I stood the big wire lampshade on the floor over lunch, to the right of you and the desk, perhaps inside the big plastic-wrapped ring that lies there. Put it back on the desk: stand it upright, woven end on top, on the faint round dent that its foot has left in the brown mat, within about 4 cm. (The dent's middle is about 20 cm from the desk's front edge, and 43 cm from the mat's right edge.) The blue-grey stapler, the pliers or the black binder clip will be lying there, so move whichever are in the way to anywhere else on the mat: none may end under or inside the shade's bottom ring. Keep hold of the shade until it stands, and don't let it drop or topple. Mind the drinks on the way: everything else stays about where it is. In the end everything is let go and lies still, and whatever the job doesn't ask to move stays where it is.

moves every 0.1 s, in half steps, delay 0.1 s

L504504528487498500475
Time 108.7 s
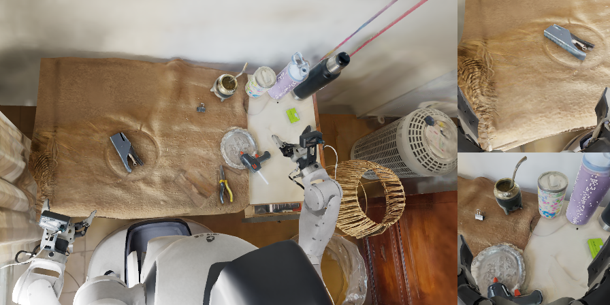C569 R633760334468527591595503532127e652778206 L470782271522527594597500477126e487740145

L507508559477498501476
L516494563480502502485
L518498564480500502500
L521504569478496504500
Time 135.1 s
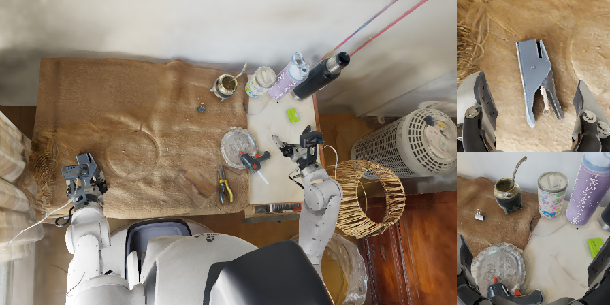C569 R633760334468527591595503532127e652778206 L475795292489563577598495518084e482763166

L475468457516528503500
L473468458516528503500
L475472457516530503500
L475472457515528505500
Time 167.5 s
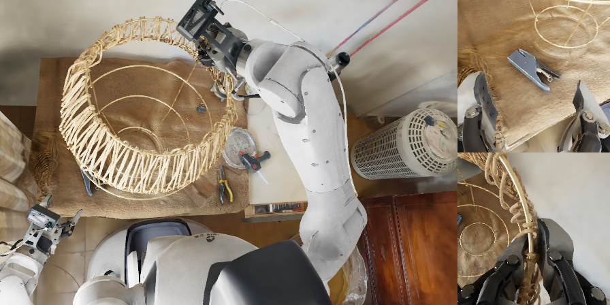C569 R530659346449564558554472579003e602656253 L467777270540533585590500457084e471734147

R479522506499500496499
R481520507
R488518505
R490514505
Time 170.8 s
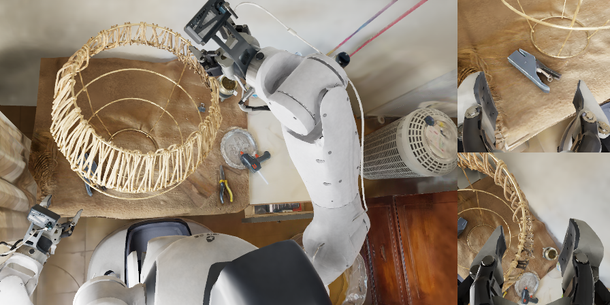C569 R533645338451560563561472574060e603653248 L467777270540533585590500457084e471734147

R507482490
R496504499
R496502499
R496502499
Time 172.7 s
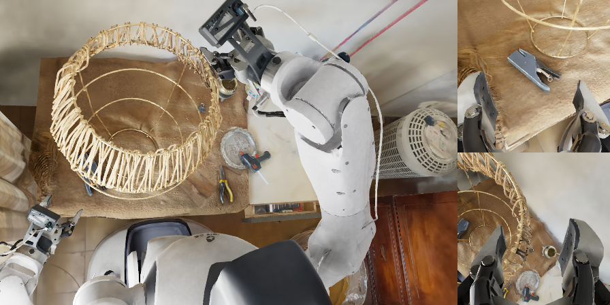C569 R536641336451559564562473574060e604652246 L467777270540533585590500457084e471734147

done
